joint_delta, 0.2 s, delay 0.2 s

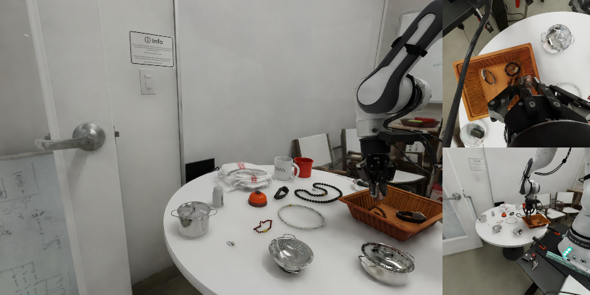R joints -5 27 -13 -127 19 136 5, 452 -127 115, -23 20 -95, 61 79 2, 25. Camera 430 639 403, 61 -75 -25, -78 -63 1

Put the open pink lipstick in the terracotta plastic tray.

R455512474474497485450475
